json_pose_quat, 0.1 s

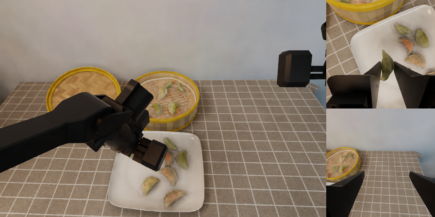R 353 -299 293, 79 1 -62, -1 -100 -2, 86. L 301 75 81, 32 -15 -94, -46 -89 -1, 20. Camera 10 -8 545, 69 2 -72, 0 -100 -3
{"right": {"position": [0.353, -0.299, 0.293], "rotation": [0.006, -0.899, 0.006, -0.438], "gripper": 0.086}, "left": {"position": [0.301, 0.075, 0.081], "rotation": [0.038, 0.955, -0.234, 0.176], "gripper": 0.020}}

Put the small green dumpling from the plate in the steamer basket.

{"left": {"position": [0.300, 0.075, 0.085], "rotation": [0.038, 0.956, -0.233, 0.175], "gripper": 0.011}}
